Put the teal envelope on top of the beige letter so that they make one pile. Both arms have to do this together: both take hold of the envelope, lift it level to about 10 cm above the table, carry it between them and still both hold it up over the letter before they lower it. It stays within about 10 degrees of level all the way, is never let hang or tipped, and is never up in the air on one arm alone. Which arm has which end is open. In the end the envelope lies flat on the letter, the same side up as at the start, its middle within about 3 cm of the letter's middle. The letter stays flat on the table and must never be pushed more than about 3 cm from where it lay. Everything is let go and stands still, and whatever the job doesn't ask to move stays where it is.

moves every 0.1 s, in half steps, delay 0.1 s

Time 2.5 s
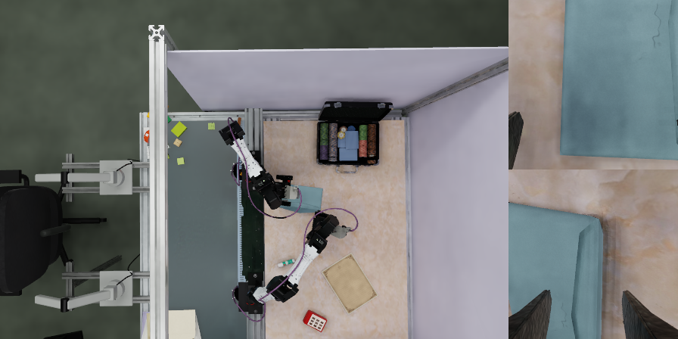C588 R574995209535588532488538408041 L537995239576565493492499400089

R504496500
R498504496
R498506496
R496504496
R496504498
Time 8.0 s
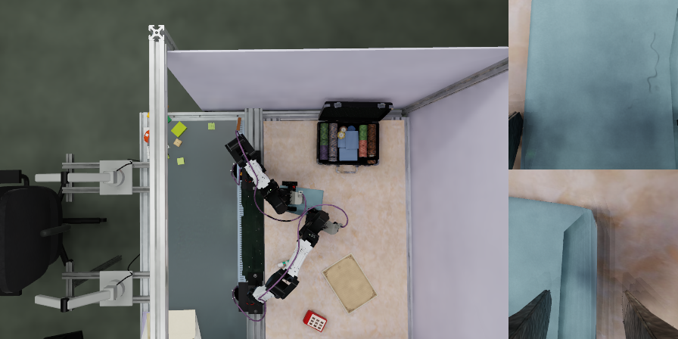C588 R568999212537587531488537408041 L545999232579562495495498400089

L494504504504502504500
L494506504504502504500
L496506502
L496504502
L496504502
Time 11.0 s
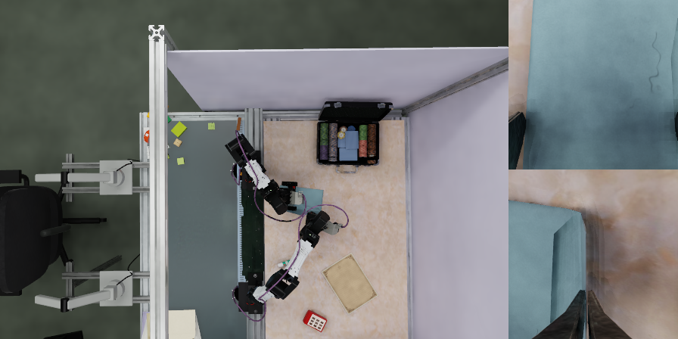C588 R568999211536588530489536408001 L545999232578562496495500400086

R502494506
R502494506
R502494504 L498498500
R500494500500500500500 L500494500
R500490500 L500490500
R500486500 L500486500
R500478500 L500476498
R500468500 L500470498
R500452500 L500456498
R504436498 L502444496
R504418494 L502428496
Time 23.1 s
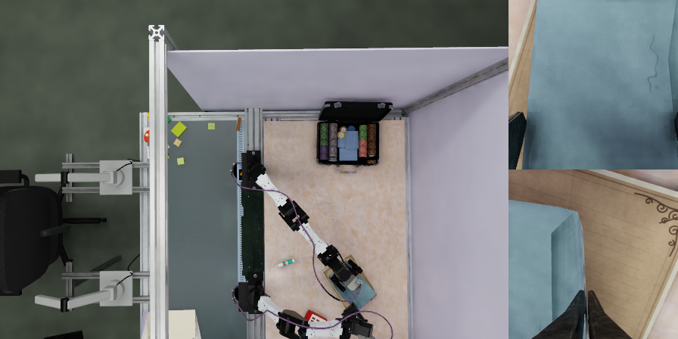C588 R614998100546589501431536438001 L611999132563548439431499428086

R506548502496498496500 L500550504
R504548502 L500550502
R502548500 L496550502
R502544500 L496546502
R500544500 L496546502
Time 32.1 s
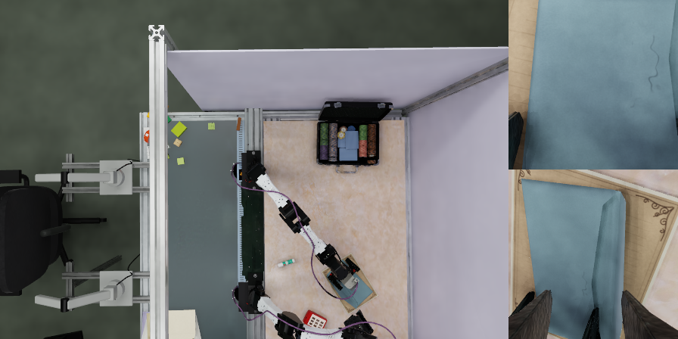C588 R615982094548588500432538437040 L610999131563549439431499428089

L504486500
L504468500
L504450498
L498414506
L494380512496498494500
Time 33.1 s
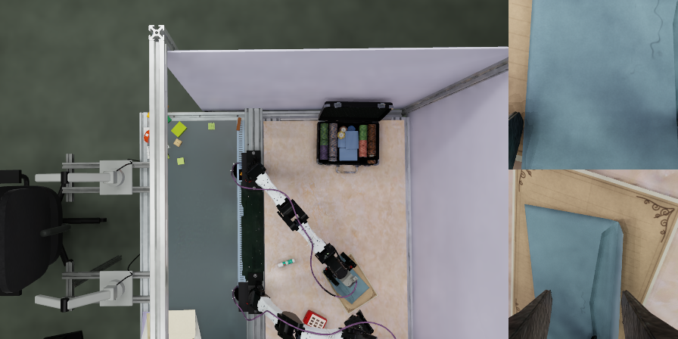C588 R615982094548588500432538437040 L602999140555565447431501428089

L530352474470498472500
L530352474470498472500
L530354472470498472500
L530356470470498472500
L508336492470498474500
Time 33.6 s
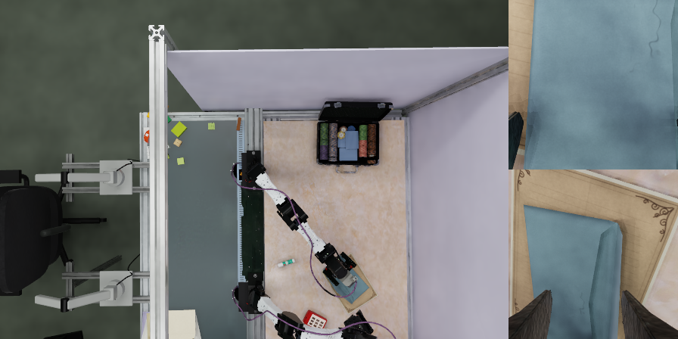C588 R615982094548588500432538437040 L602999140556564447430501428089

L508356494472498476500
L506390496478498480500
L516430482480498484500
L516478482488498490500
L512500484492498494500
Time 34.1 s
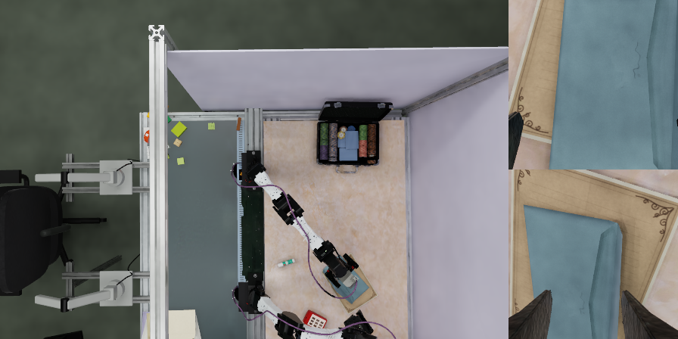C588 R615982094548588500432538437040 L602987141561554442431500428089

L512500486492498494500
L512500486492498494500
L508504488494500496500
L506506490
L502512494
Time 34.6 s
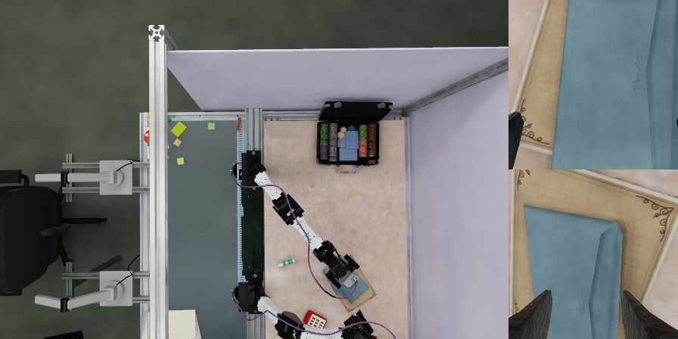C588 R615982094548588500432538437040 L603985140563550440431500428089

L500516496
L498518498
L498512500
L498504500
hold
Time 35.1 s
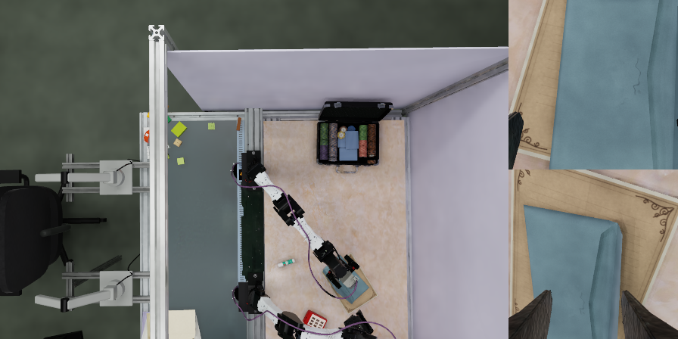C588 R615982094548588500432538437040 L604987139563550440431500428089

L498496500
L498496500
L498496500
L498496500
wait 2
L498496502
L500496500
L500494500
L500494500
L500494500
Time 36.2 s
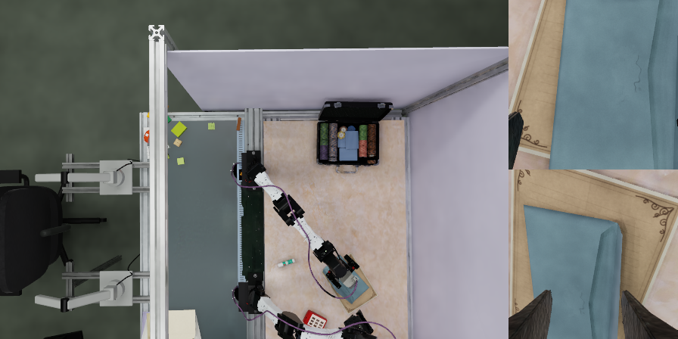C588 R615982094548588500432538437040 L604987140563550441431500428089

L500492498
L500492498
R486518512500502500500 L500492498
R470536522500506498500 L500492498
R466558534500506498500 L500492498
R478548538498506490500 L500494498
R506524536496504482500 L500494498
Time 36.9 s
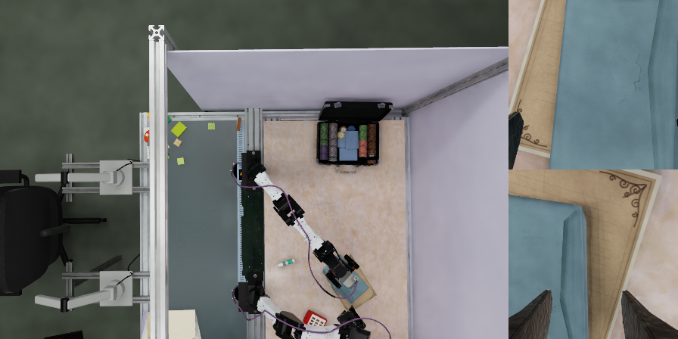C588 R607994097541591502429534439040 L604988140563551441431500428089

R520518528494504480500 L500494498
R524516518494504482500 L500494500
R524514512494506484500 L500494498
R522508508494504486500 L500494498
R522506508494504488500 L500494498
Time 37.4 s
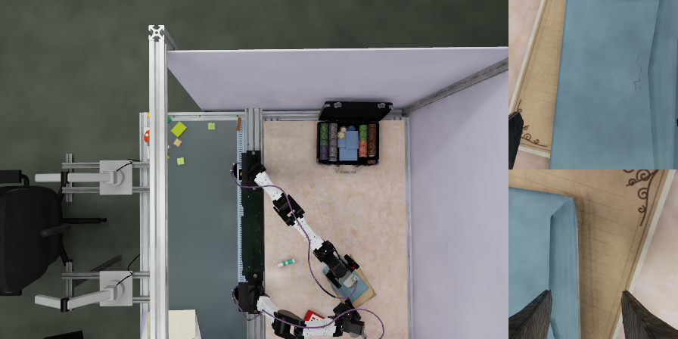C588 R606999102545589503430537439040 L604988140563551441431500428089

R520506506494504490500 L500494500
R516510506494504492500 L500494498
R514514506494504496500 L500494500
R512516506496504498500 L502494500
R512512504 L502494500
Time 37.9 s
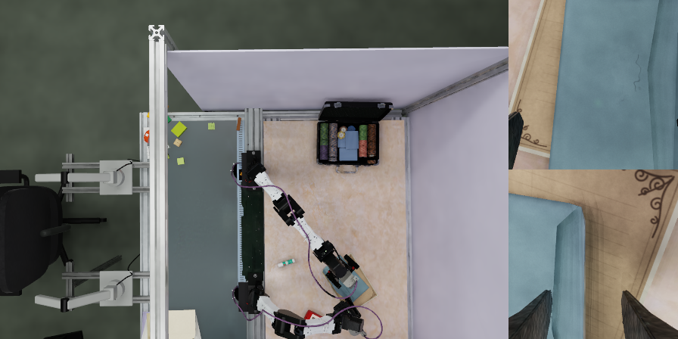C588 R608999104549587502432539438040 L604988140563551441431500428089

R510518504 L502494500
R508522506 L502494500
R506520506 L502494500
R504518506 L502496500
R504514504 L502496500
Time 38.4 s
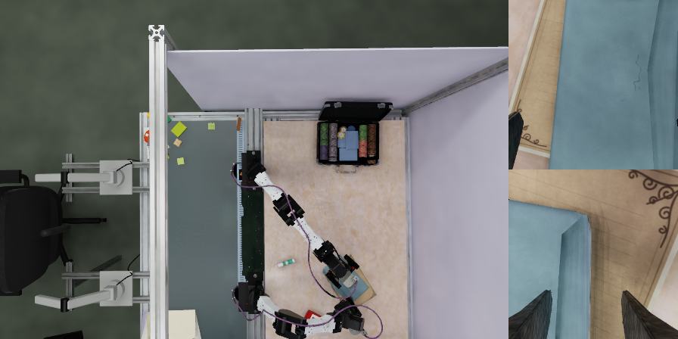C588 R609999104549587502432540439040 L604988140563551441431500428089

R504510502 L502494500
R504510502 L500496500
R502510502 L502496500
R502508502 L502496500
R502504500 L500496500
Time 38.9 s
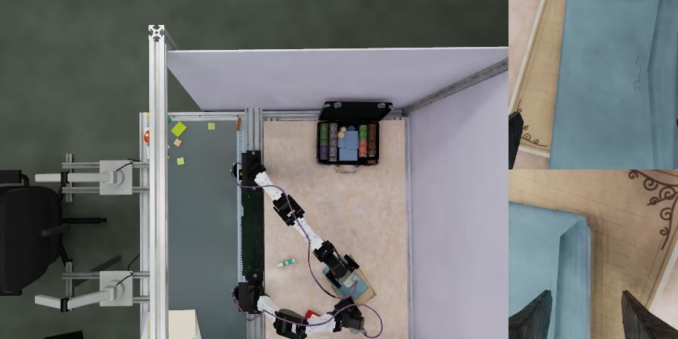C588 R609999105549587501431539439040 L604987140563551441431500428089

L500496500
L500496500
L500496500
hold
hold
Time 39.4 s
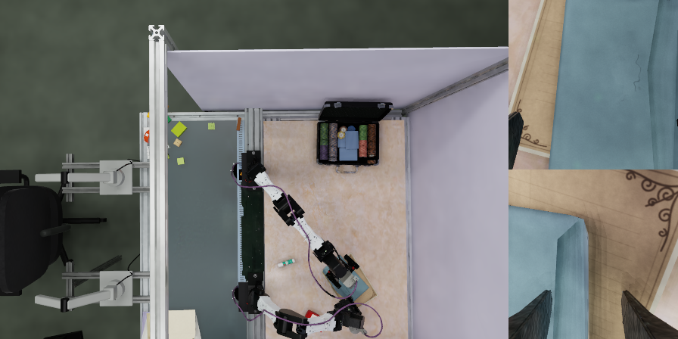C588 R609999104548587500431538439040 L604987140563551441431500428089

hold
R502500500500500498460
R502500500500500498460
R500500500500500498473
hold
hold
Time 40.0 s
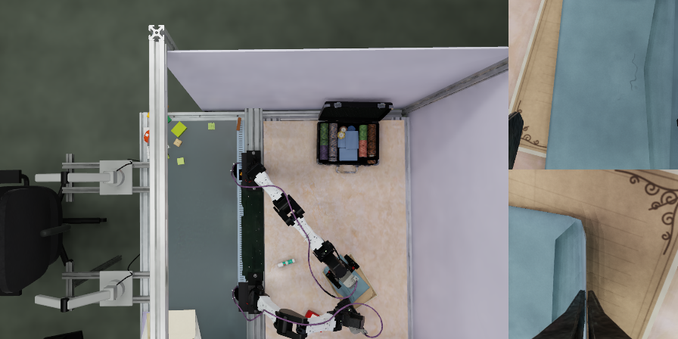C588 R610999104549587499431539439001 L604987140563550440431500428089

R496502500
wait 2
R502498496 L500504500
R504496494 L500504500
R510494486 L500504500
R516494482 L500504500
R518494482 L500504500
R522494478 L500504500
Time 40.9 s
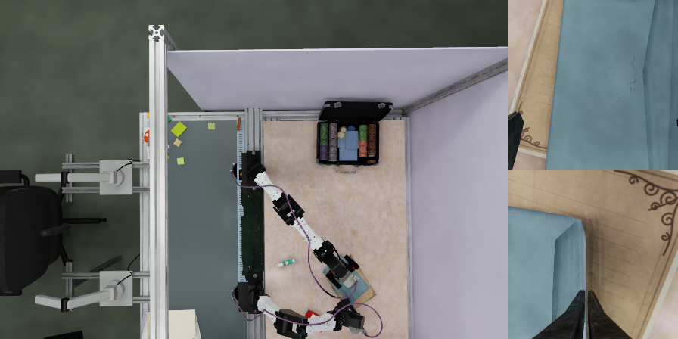C588 R610999104549587499431539439001 L604986139563550440431500428089

R520494476
R520494474
R518494476
R516496476
R514496476
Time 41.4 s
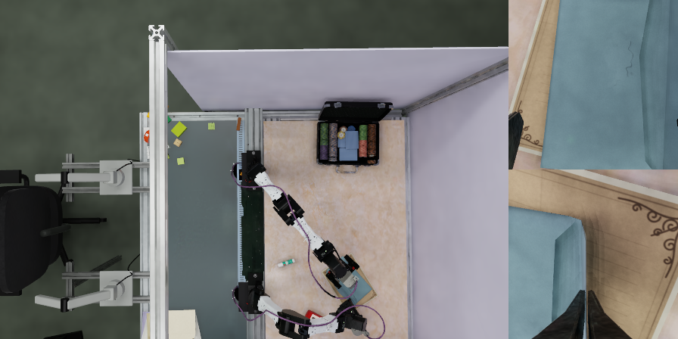C588 R613999102550587500431539440001 L604986139563550440431500428089

R510496480
R508496482
R506496486
R506496486
R506496486
R506496486
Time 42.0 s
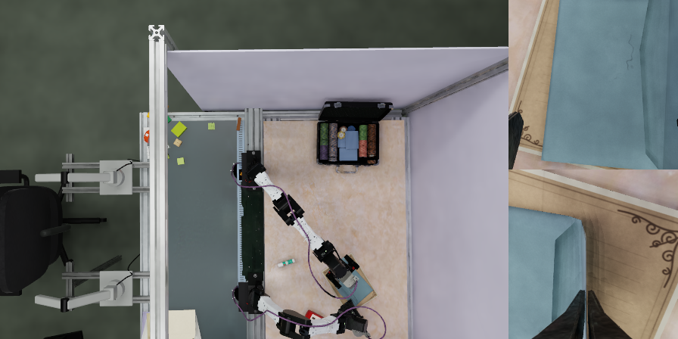C588 R614999101550587500431540440001 L604986139563550440431500428089

R504496488
R502496494
L500504500
R500498504 L498506502
R502498504 L500506500
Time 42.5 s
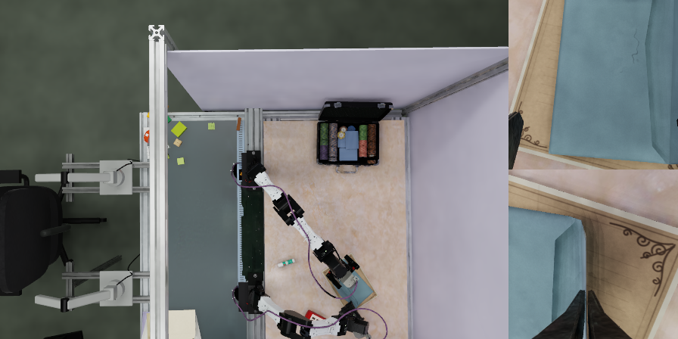C588 R614999099549587499431538439001 L604986139563550440431500428089

R502498504 L500506502
R502498504 L500506502
R502498502 L500506502
R502498502 L500506500
L500506502
L500506502
L500506502
R502498502500500500540 L500506502
R502498502500500500540 L500506500
R502498502500500500533 L500506500
L500504500
L500504500
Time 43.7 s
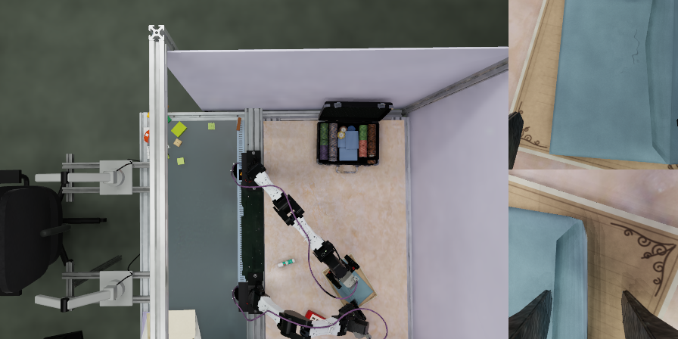C588 R615999099549587499431538439040 L604986139563550440431500428089

L500506502
L500504500
L500504500
L500504500
R496492498 L500504500
R494484496 L500504500
R490462490 L500504500
R486442486 L500504500
R488400478 L500504500
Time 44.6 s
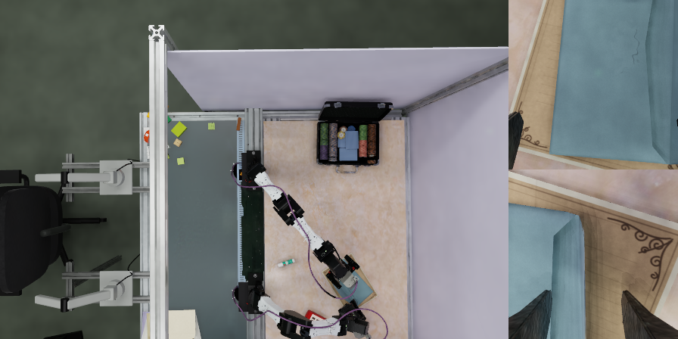C588 R614999099547588500430537439040 L604986139563550440431500428089

R490364470 L500504500
R500342464498498492500
R504338462498498492500 L500504500
R492390476
R478442490
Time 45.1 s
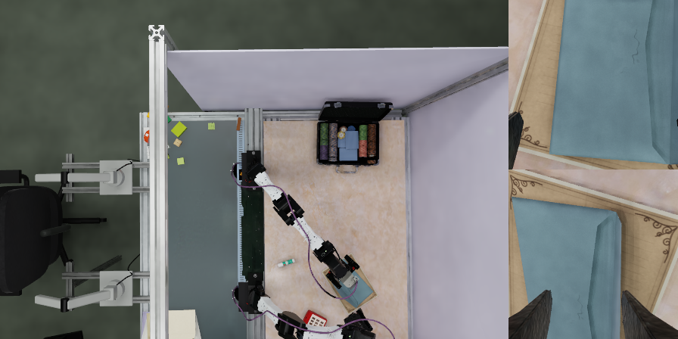C588 R618986093551586498431540440040 L604986139563550440431500428089

R468488500502496510500
R472498502502496508500
R482492498
R490488496
R492488496
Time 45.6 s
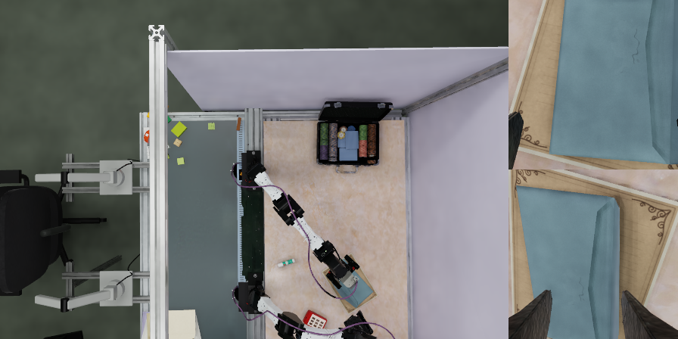C588 R615983093548588500430538439040 L604986139563550440431500428089

R494488496
R496488498
R496488500
R498492500
R498500502
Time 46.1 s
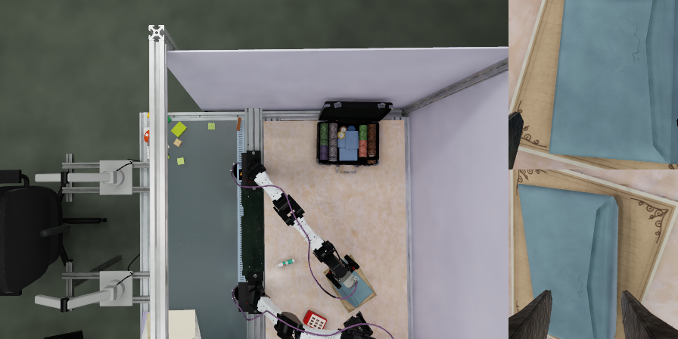C588 R615981092549587500431539439040 L604987139563550440431500428089

R498508500
R498510500
R498510502
R500508500
R500506500
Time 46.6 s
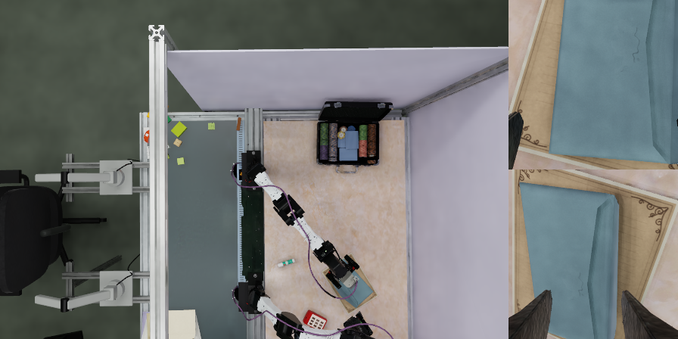C588 R614981093549587500431539439040 L604987139563550440431500428089

R502504500
R502504500
hold
hold
hold
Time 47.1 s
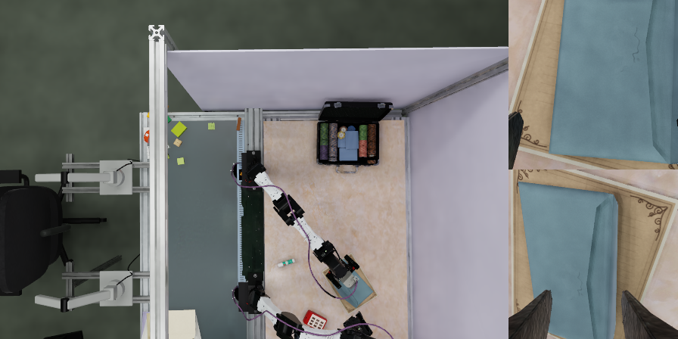C588 R614981093549587500431538439040 L604987139563550440431500428089

hold
hold
hold
hold
hold
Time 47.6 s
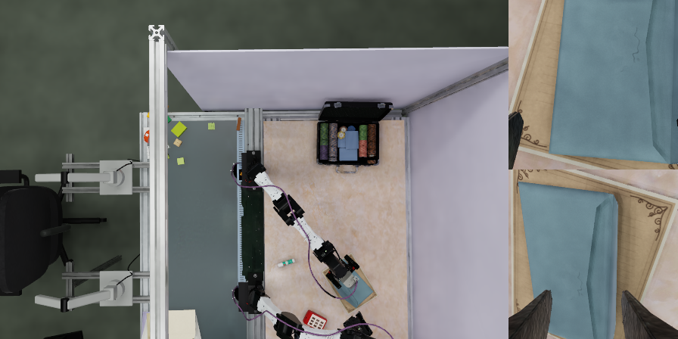C588 R614981093549587500431538439040 L604987139563550440431500428089

hold
hold
hold
hold
hold
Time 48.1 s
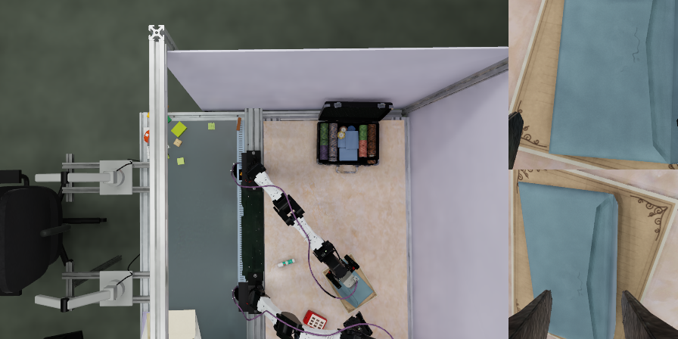C588 R614981093549587500431538439040 L604987139563550440431500428089

done
